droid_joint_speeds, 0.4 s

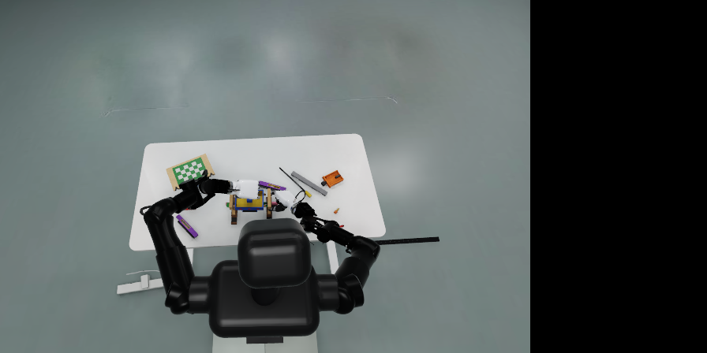R joints 42 -24 21 87 -86 -6 -26, 423 -26 59, -1 87 -50, 100 1 0, 43, tips -45 117 186, -46 179 203, -49 123 148, -68 130 138, -88 137 128. L joints -87 23 22 -66 116 21 -31, 429 62 124, -1 -2 -100, -1 -100 2, 22, tips 36 112 189, 39 172 200, 43 125 148, 65 130 140, 85 134 133. Camera -90 -7 1309, 47 0 -88, -1 -100 0

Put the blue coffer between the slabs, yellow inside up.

[0.00, 0.00, 0.00, 0.00, 0.00, 0.00, 0.00, 1.00, 0.000, 0.000, 0.000, 0.000, 0.000, 0.000, 0.000, 0.000, 0.000, 0.000, 0.000, 0.000, 0.000, 0.000, 0.000, -0.05, 0.00, 0.07, -0.01, -0.05, 0.03, 0.01, 1.00, 0.000, 0.000, 0.000, 0.000, 0.000, 0.000, 0.000, 0.000, 0.000, 0.000, 0.000, 0.000, 0.000, 0.000, 0.000]
